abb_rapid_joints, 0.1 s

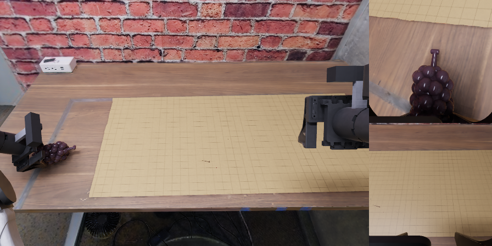R joints -1 72 71 -41 -1 0, 338 -255 233, 74 0 -67, -1 -100 -1, 74. L joints 36 146 129 -68 37 110, 465 499 24, 40 -45 -80, -91 -32 -28, 63. Camera 7 45 641, 69 -1 -72, -2 -100 -1
T_ROB_R: MoveAbsJ [-0.9,72.2,71.0,-40.6,-0.8,-0.2], vmax, fine, tool0;
T_ROB_R: g_MoveTo 74.0;
T_ROB_L: MoveAbsJ [35.9,145.7,128.7,-68.4,36.9,109.9], vmax, fine, tool0;
T_ROB_L: g_MoveTo 62.7;

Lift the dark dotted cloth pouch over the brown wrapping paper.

T_ROB_L: MoveAbsJ [35.7,145.6,128.9,-68.5,36.6,110.4], vmax, fine, tool0;
T_ROB_L: g_MoveTo 21.7;
